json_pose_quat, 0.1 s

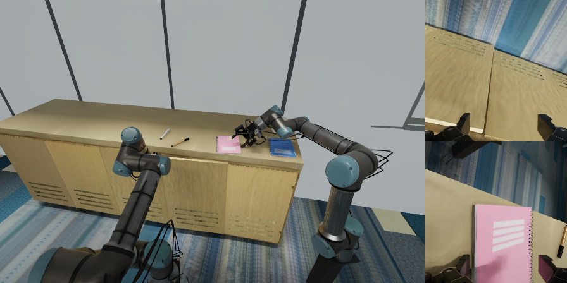R 502 4 35, 12 70 -70, 11 69 71, 88. L 372 531 31, 51 -2 -86, -1 100 -2, 88. Camera -566 325 719, 84 -13 -52, -15 -99 1
{"right": {"position": [0.502, 0.004, 0.035], "rotation": [0.035, 0.075, 0.920, 0.383], "gripper": 0.088}, "left": {"position": [0.372, 0.531, 0.031], "rotation": [0.265, -0.007, 0.964, -0.011], "gripper": 0.088}}

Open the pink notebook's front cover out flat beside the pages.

{"right": {"position": [0.506, 0.009, 0.036], "rotation": [0.033, 0.080, 0.919, 0.384]}}
